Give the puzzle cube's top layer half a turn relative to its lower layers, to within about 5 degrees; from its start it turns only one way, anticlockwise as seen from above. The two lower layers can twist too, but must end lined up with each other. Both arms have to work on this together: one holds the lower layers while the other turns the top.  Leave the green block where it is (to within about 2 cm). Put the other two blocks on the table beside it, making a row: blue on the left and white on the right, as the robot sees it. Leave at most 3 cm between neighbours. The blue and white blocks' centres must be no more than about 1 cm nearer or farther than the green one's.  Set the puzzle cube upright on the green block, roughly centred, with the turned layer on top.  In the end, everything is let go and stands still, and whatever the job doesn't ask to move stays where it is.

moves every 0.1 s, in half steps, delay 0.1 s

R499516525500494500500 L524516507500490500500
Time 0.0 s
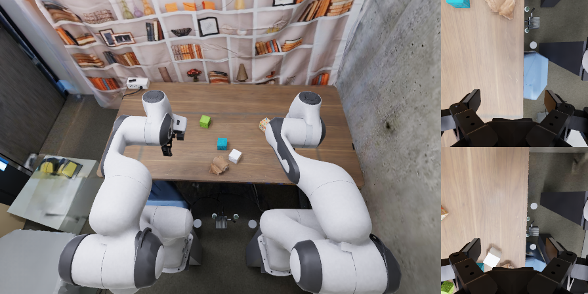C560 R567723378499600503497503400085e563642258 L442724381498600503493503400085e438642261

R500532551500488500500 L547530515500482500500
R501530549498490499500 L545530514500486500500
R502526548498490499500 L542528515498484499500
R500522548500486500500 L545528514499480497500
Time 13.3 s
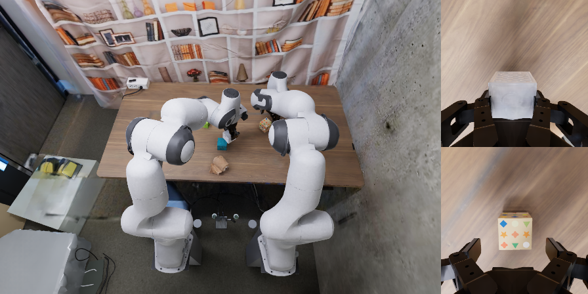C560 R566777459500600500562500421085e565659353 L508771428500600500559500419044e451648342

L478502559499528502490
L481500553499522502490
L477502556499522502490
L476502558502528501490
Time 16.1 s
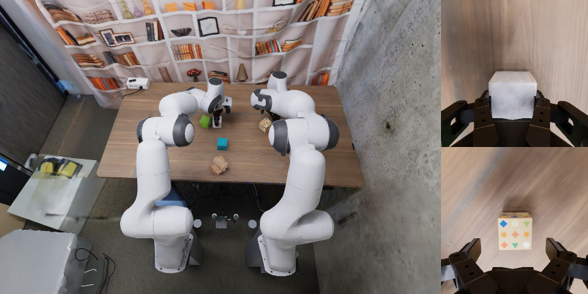C560 R566777459500600500562500421085e565659353 L491792465500600500497500400048e446676369

L499504502499500502523
L499502502502500501514
L501502503502500501505
hold
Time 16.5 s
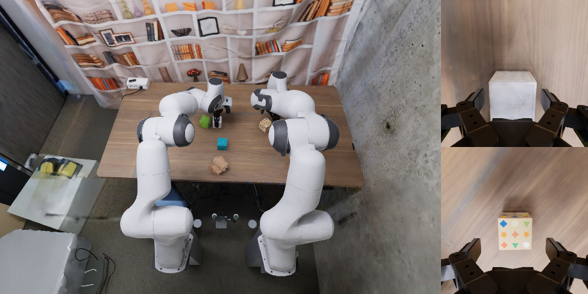C560 R566777459500600500562500421085e565659353 L491792466500600500497500400075e446676369

hold
hold
hold
L500472500
L500444500
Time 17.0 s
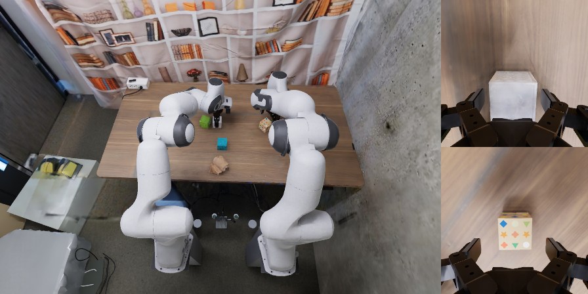C560 R566777459500600500562500421085e565659353 L491792466500600500497500400075e447675368

L503416483
L506412466498502499500
L508450442498504499508
L511482430498504499508
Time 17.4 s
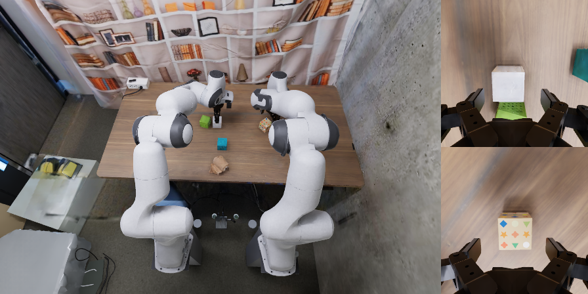C560 R566777459500600500562500421085e565659353 L492777462499600501497501400076e446667363

L512504431499502497506
L512500435
L511496433
L512502431500502500500
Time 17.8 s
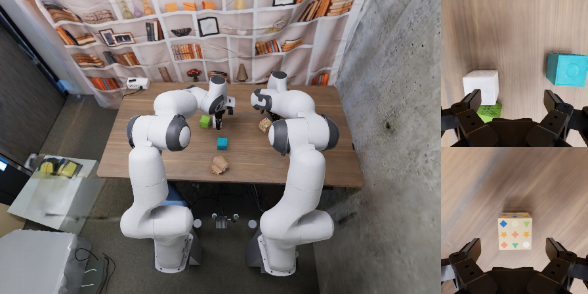C560 R566777459500600500562500421085e565659353 L494776449500600500495500400083e446658355

L513504434
L510502443
L508500449
L508500458
